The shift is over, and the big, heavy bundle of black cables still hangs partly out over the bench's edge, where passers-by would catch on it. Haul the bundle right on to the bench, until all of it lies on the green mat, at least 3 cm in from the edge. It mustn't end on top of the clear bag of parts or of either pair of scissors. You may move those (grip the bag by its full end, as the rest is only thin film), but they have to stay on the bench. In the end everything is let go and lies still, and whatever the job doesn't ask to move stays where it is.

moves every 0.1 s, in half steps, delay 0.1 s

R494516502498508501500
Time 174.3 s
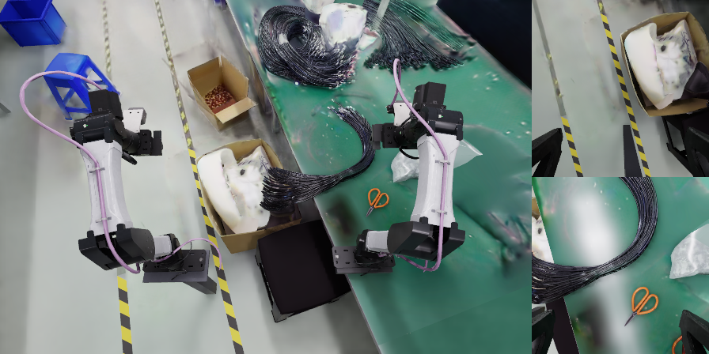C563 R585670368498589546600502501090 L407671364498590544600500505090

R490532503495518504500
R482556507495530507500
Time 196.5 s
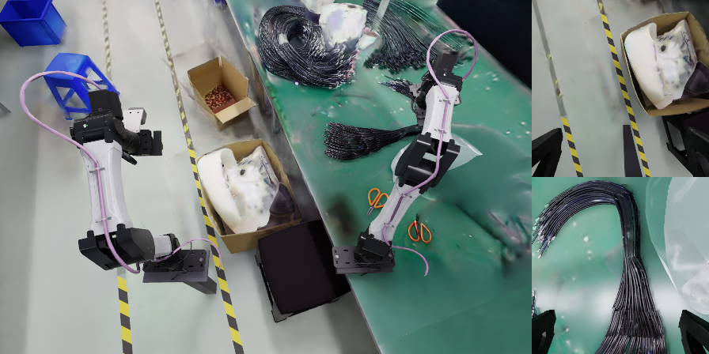C563 R632690414533586538515534407089 L407671364498590544600500505090

R479532471481494508500
R486516480488494505500
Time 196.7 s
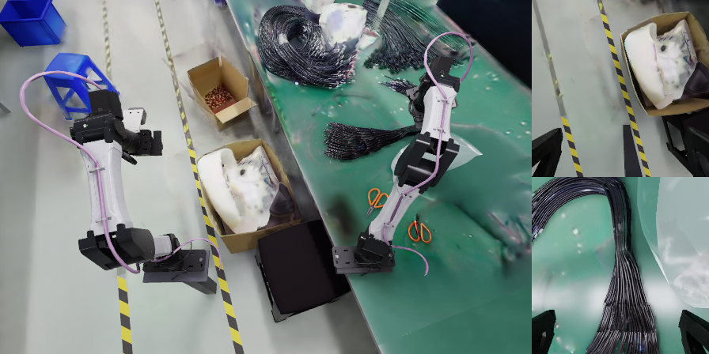C563 R630693412531589533516529406089 L407671364498590544600500505090

R493510488493496504500
R496506495
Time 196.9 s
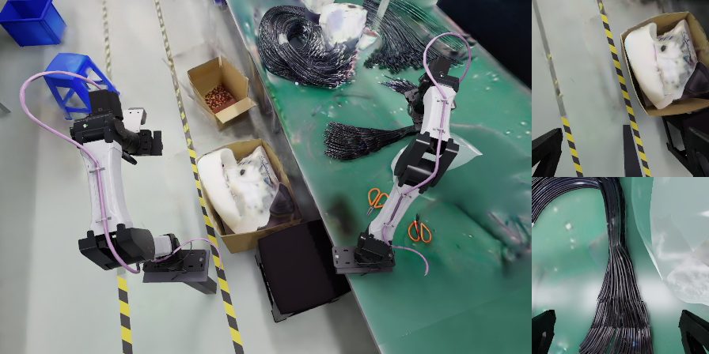C563 R629695410530591530517526405089 L407671364498590544600500505090

hold
R500498503
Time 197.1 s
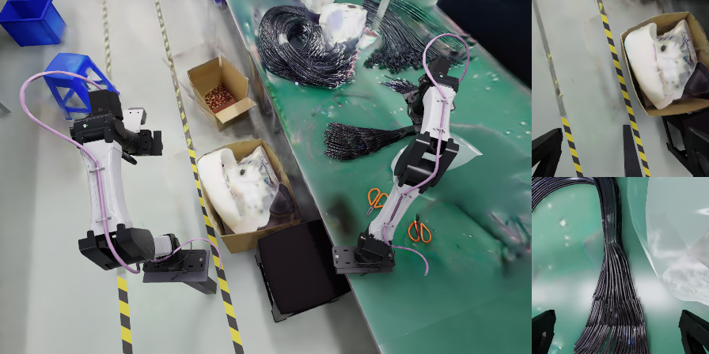C563 R629695410529591529517525405089 L407671364498590544600500505090

R501496504
R501496504
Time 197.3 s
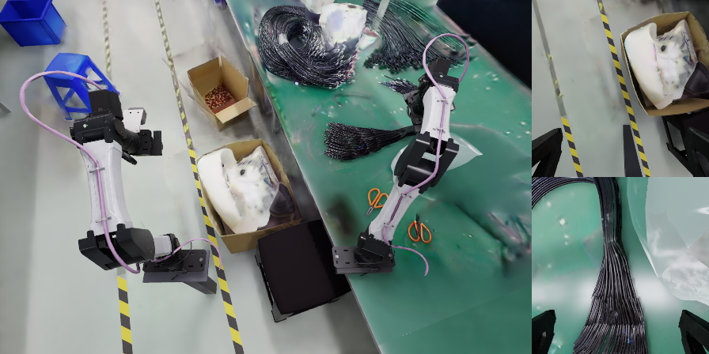C563 R629695410529591529517525405089 L407671364498590544600500505090

R502496506
R504496505
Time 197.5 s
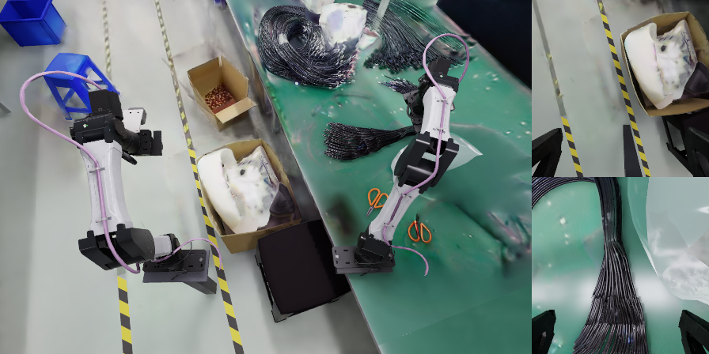C563 R628695410529591530517525405089 L407671364498590544600500505090

R504496505
R504496505
R503496503
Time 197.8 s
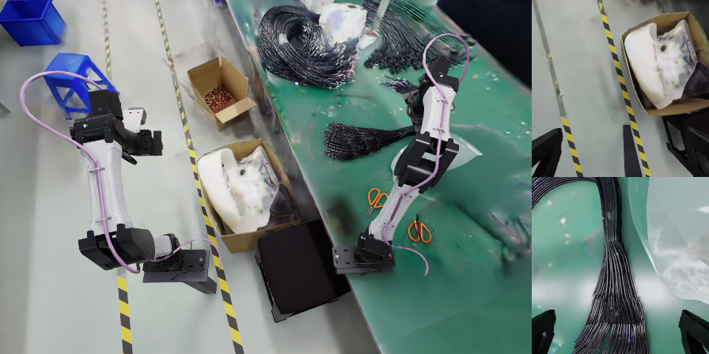C563 R628695410529591530518526405089 L407671364498590544600500505090

hold
hold
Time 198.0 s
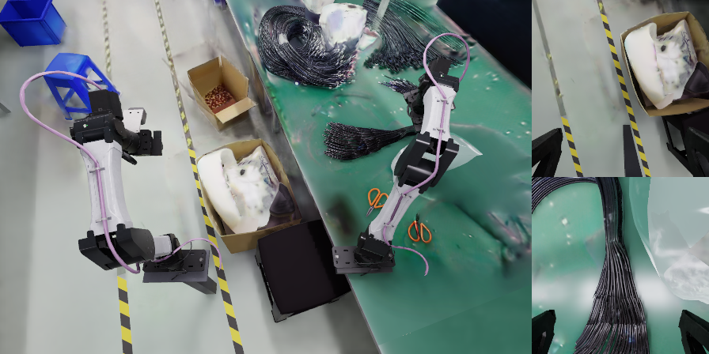C563 R629695410529591530518526405089 L407671364498590544600500505090

hold
hold
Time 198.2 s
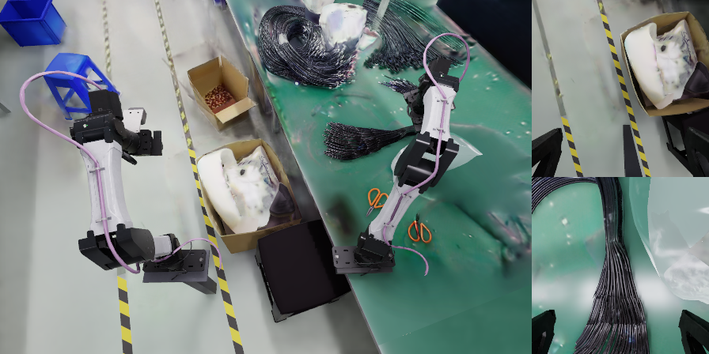C563 R629695410529591530518526405089 L407671364498590544600500505090

hold
hold
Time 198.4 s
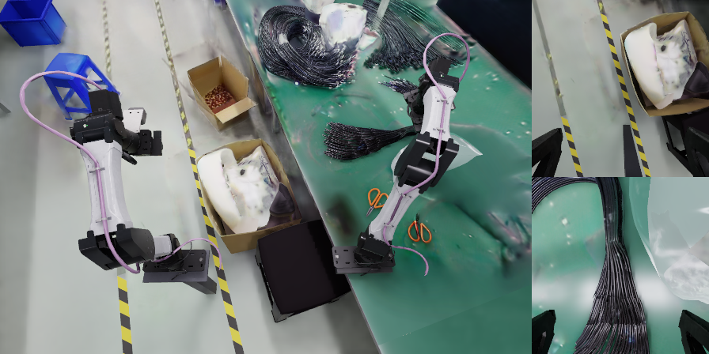C563 R629695410529591530518526405089 L407671364498590544600500505090

hold
hold
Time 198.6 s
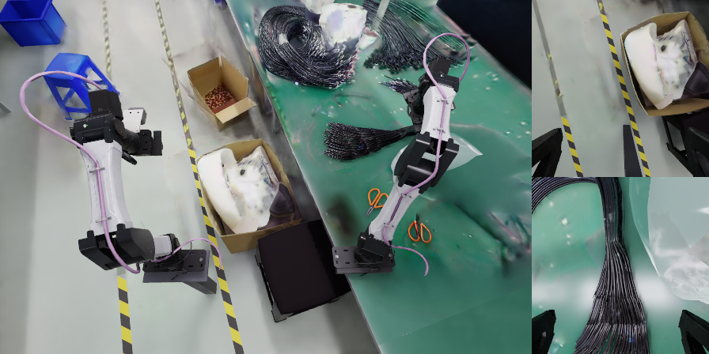C563 R629695410529591530518526405089 L407671364498590544600500505090

hold
hold
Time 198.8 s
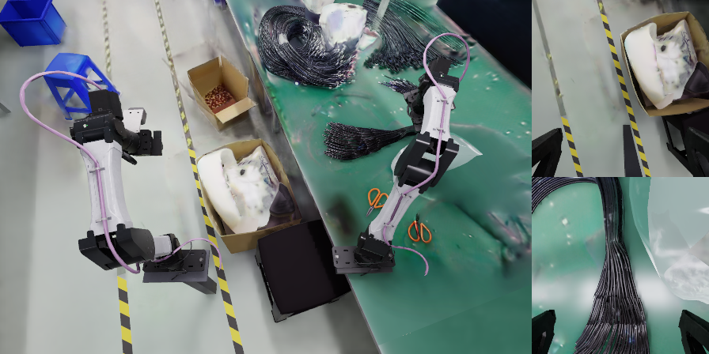C563 R629695410529591530518526405089 L407671364498590544600500505090

hold
hold
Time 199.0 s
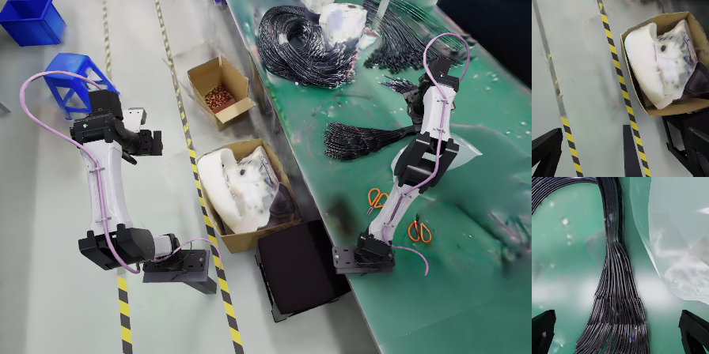C563 R629695410529591530518526405089 L407671364498590544600500505090

done
